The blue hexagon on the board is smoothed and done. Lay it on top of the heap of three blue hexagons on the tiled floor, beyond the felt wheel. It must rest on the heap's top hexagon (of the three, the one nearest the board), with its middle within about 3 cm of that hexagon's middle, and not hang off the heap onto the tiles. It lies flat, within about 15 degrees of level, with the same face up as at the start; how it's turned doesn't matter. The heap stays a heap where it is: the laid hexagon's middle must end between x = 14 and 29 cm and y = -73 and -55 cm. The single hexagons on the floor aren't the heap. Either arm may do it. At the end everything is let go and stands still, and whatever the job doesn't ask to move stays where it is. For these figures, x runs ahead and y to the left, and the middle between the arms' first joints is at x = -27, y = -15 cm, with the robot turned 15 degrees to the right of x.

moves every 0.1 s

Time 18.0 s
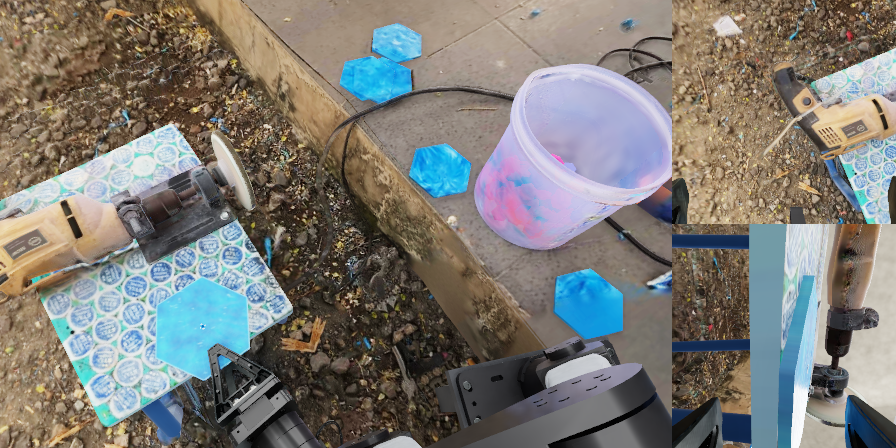C567 R486637269439524575482403517057 L409565285492589546598498521098

R505497493501500502482
R506499493501500502490
R504499496
R503500499
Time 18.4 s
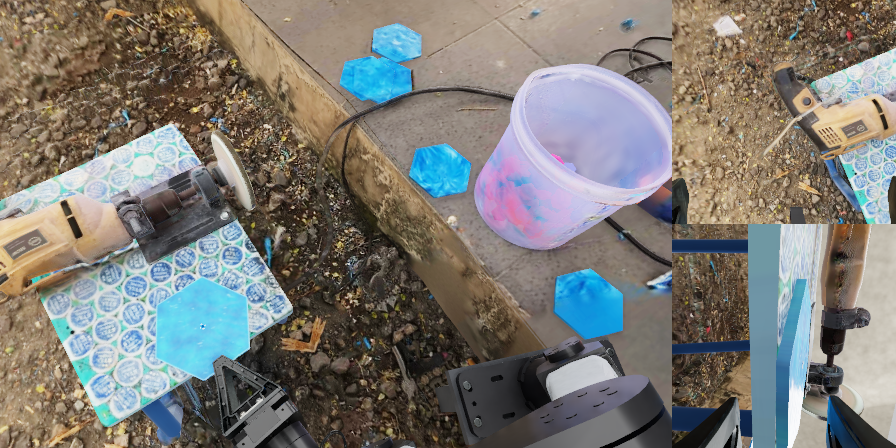C567 R487637266438522575484403516043 L409565285492589546598498521098

R503501501
R503502501
R502502500
R502502500
R501502500
R501502500
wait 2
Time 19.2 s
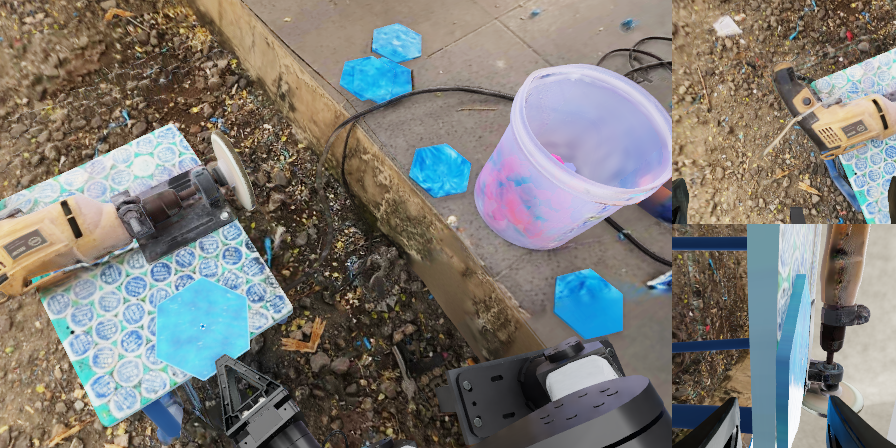C567 R487637267438522576485402516043 L409565285492589546598498521098

R496504508498500498527
R491507516496500495527
R484509524495500495517
R479510529496499496500
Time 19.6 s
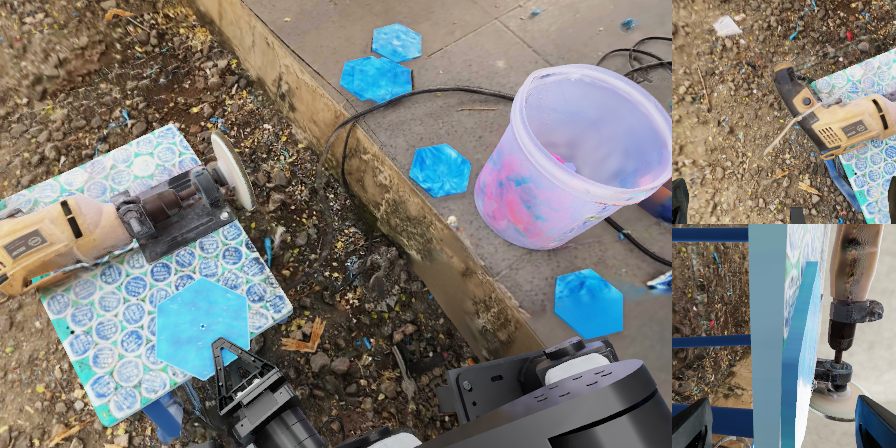C567 R487638272441526577482403518071 L409565285492589546598498521098

R476514525497497497500
R473518518497496500500
R476524508497495501500
R479525502497495503500
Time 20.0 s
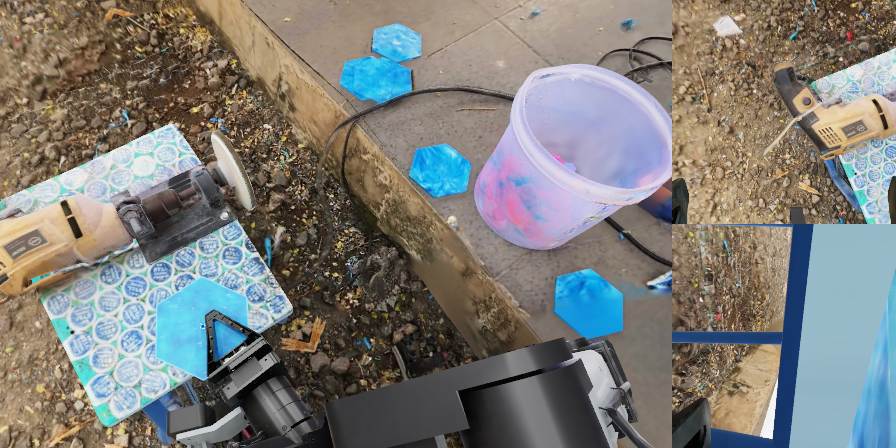C567 R484645279443528578480404520071 L409565285492589546598498521098

R484519497497495504500
R490522495498495500500
R496523489498494496500
R501524484498493494500
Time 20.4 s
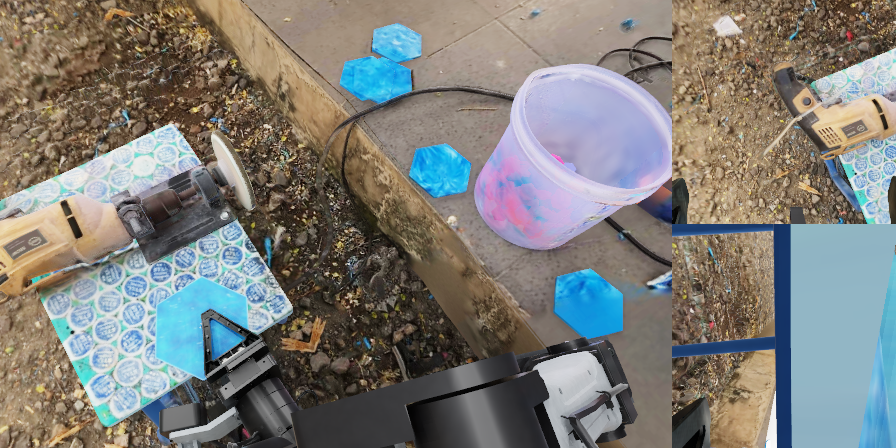C567 R482645279443523579489403520072 L409565285492589546598498521098

R506524481498493492500
R509524476498493492500
R509507479498493491500
R507490487499494491500
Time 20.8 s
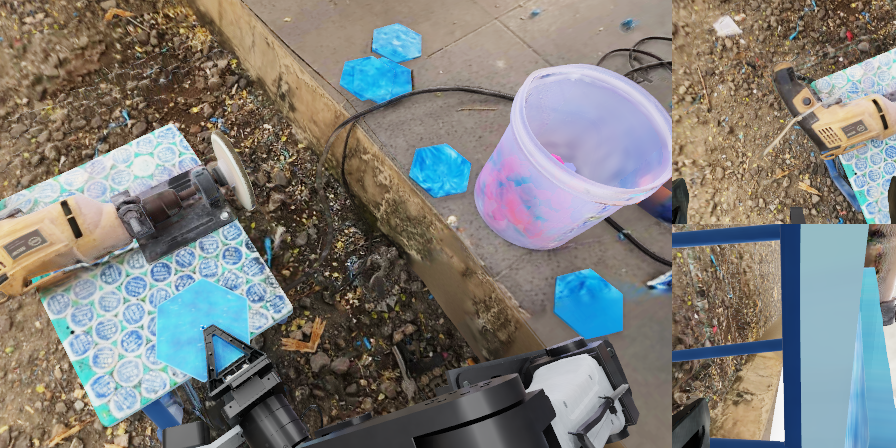C567 R484645274441523578488403520072 L409565285492589546598498521098

R505480493500494492500
R500473495501496497500
R499479491501497500488
R502488488502497499488
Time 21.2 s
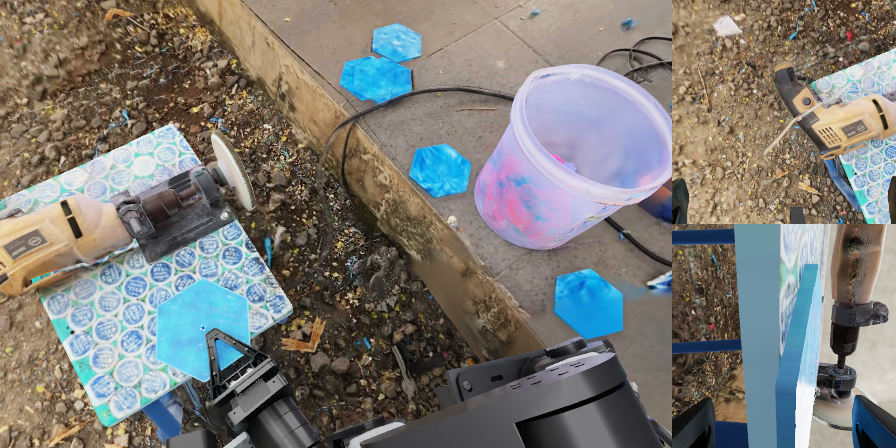C567 R485639272440525576484403519064 L409565285492589546598498521098

R504493488502498499493
R505493491
R503491494
R502491494500501503481
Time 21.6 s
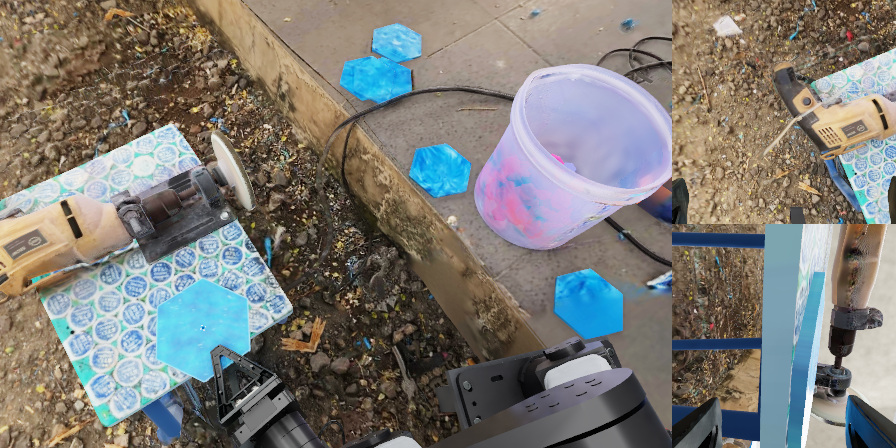C567 R487639269439524575481403516057 L409565285492589546598498521098

R503493494501501503482
R503494493501501504490
R502495496500501503500
R501496499
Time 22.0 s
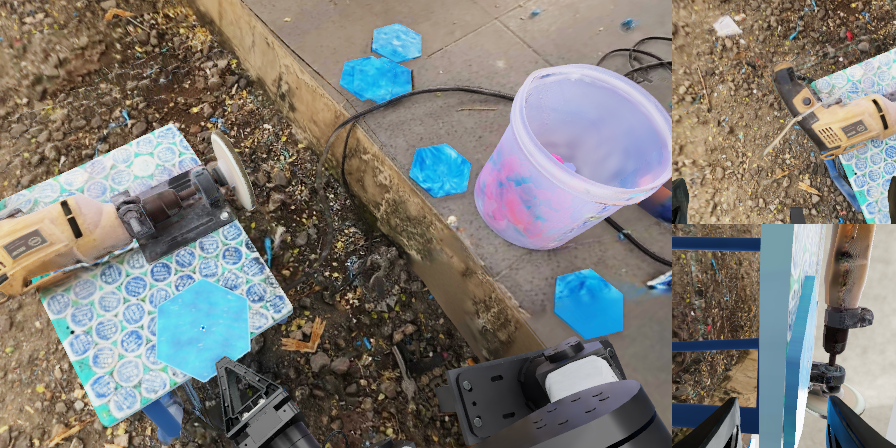C567 R488638266438522575483403515043 L409565285492589546598498521098

R500497501
R500497501
R499496501
R499496500
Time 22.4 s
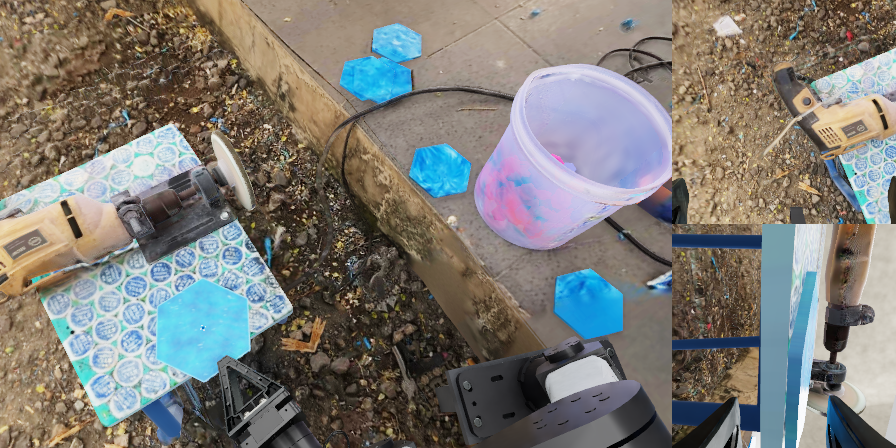C567 R488638267439522576483403515043 L409565285492589546598498521098

R499496500
R498496500
R498496500
R498497500
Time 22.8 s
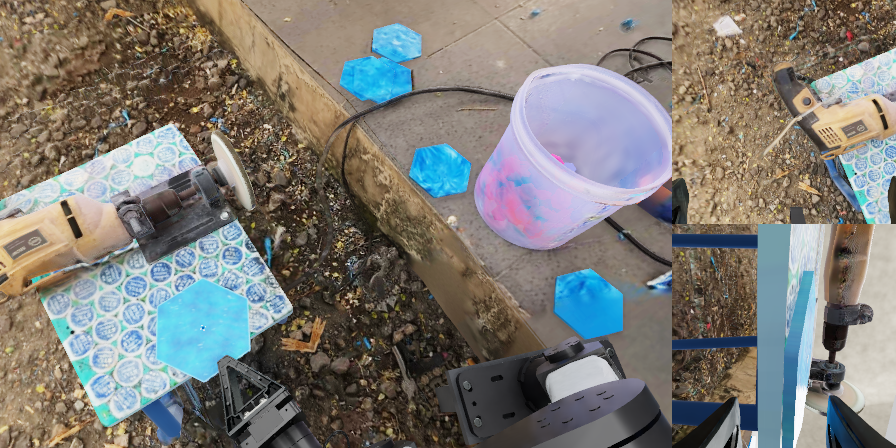C567 R488637267439522576484403515043 L409565285492589546598498521098

R499498500
hold
hold
R494502508498500498528
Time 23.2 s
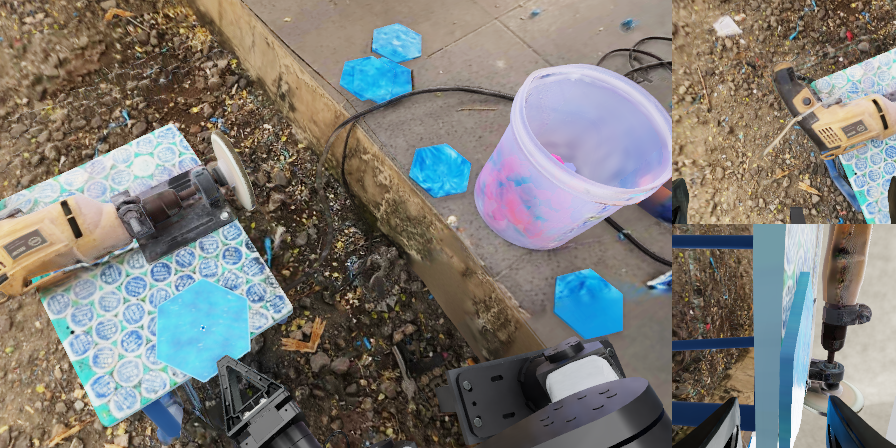C567 R488637267439522576484403516049 L409565285492589546598498521098

R489505516495500496528
R483508522495499496517
R478511526495498496500
R476516520497496497500
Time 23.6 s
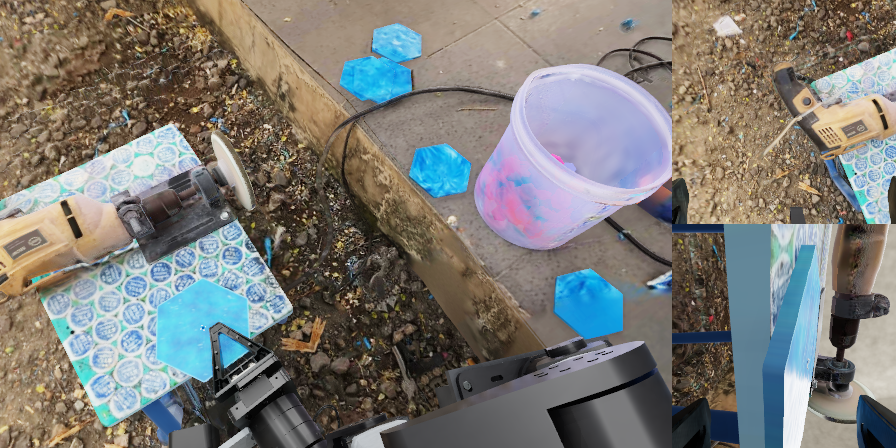C567 R485638275443526578483404520072 L409565285492589546598498521098

R475522514497495499500
R481532506498494498500
R487537501499494499500
R491530496499494500500
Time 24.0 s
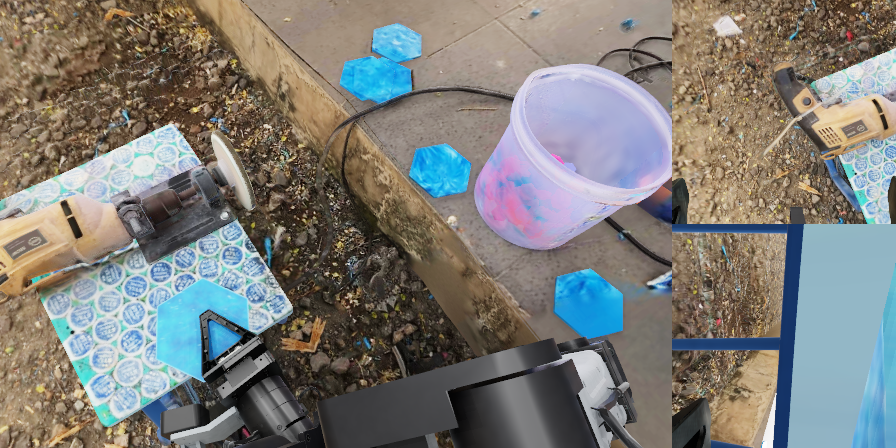C567 R482645279442527577482404520072 L409565285492589546598498521098

R493523493499495501500
R499523489499495497500
R504524484499495495500
R508525481499495494500
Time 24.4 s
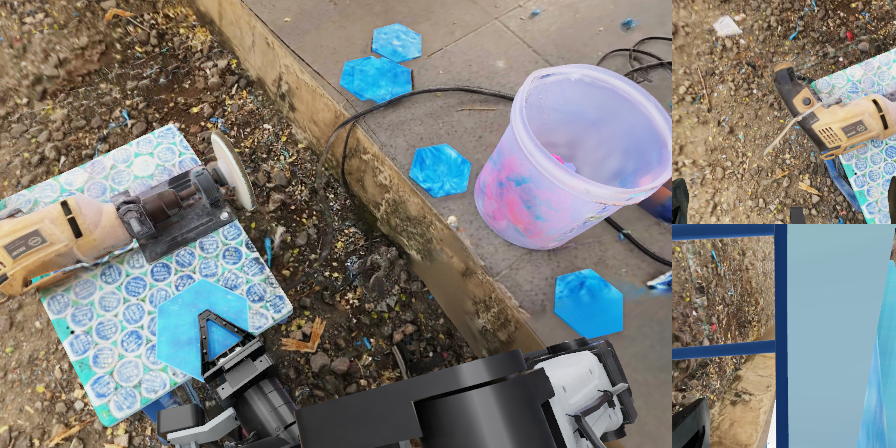C567 R481645278442524578488403521072 L409565285492589546598498521098

R511525476499494493500
R511508482499495492500
R511492490500496491500
R509482495501496492500
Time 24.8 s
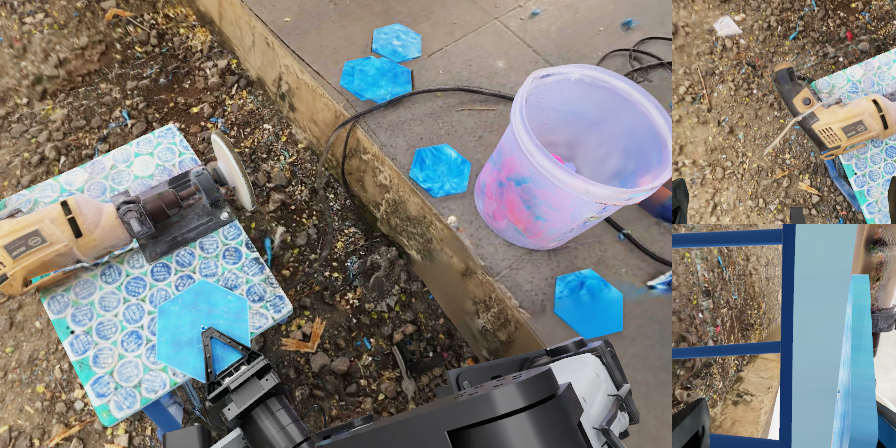C567 R483642274441525576485403520073 L409565285492589546598498521098

R505476496502497497500
R505487491503497498488
R508498488504497496488
R510502487504497495493
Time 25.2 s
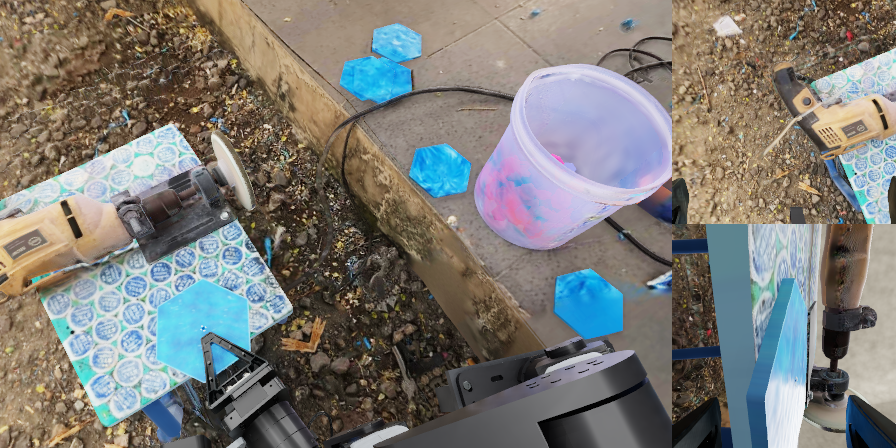C567 R484637271439524575486403519061 L409565285492589546598498521098

R510502490503499496500
R508500493
R507501494502500499481
R507503493502500500481
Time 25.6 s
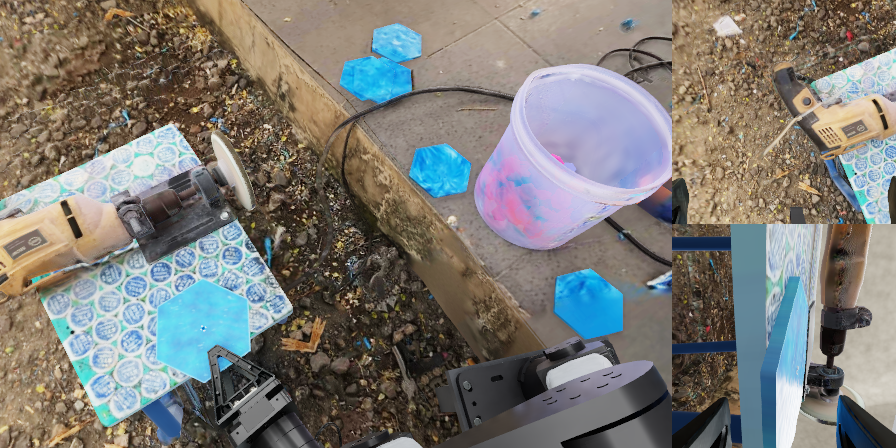C567 R486636268439523576484403517048 L409565285492589546598498521098

R507504492502500500490
R506505494
R505506497
R504506500
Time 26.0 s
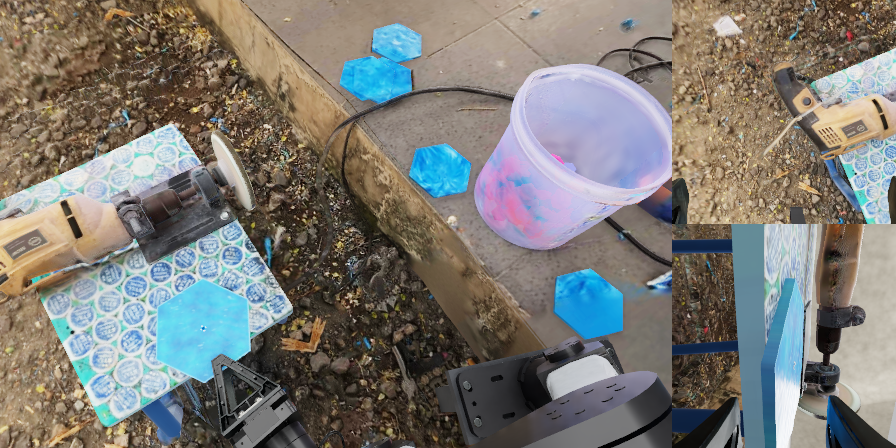C567 R487635267438521576486402516043 L409565285492589546598498521098

R504506500
R503506499
R503506499
R503506499
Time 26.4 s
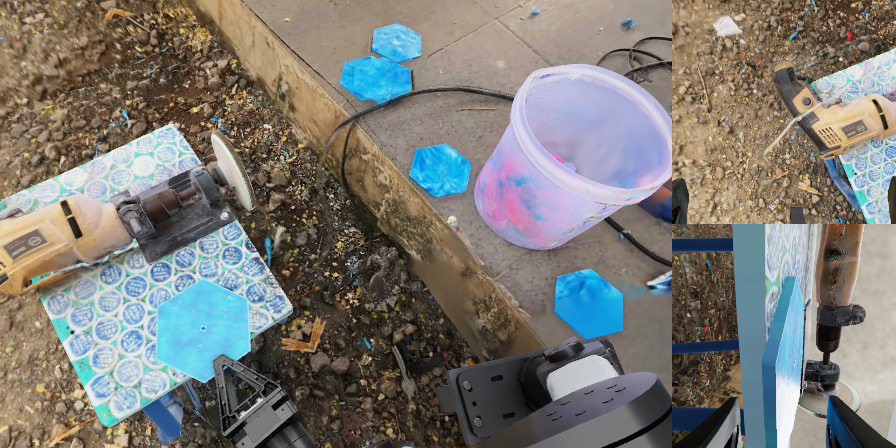C567 R487636267439521576486402516043 L409565285492589546598498521098

R502506500
R502505501
R502505501
R502505501
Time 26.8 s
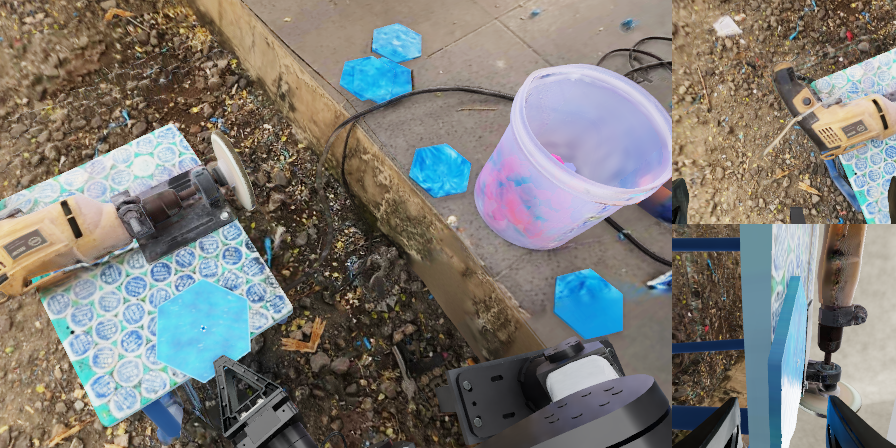C567 R487636267439522576485402516043 L409565285492589546598498521098

R501503501
hold
hold
hold
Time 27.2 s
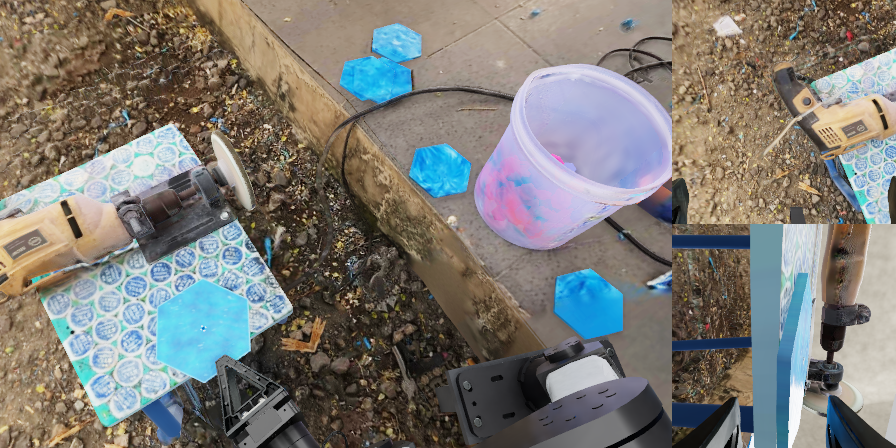C567 R487637267439522576484402515043 L409565285492589546598498521098

R496500504500500501484
R492500509500500501484
R492498508500499501479
R493494505499499501487
